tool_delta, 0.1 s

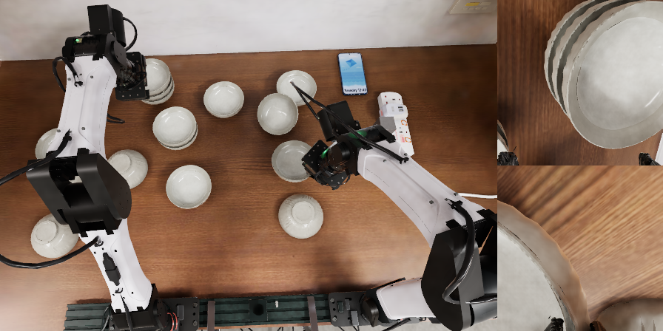R 150 712 254, -21 97 14, 72 24 -65, 9. L -278 632 462, -5 91 40, -9 -41 91, 53. Camera 793, -1 93 36, 100 1 0

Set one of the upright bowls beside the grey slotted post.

R527509489505515545491 L501498506501499499499
